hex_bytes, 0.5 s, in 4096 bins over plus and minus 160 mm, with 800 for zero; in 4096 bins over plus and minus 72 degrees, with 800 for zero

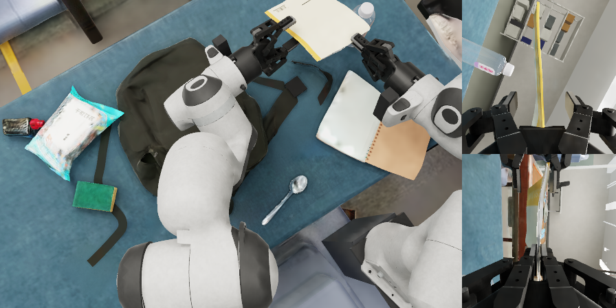R 279 904 418, -60 21 77, -13 -98 17, 4. L 134 936 456, 80 -1 60, -26 -91 33, 56. Camera 1181, 0 98 19, 100 0 0

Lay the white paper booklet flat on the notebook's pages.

7FC805802800800800FFB8057FE80A800800800575
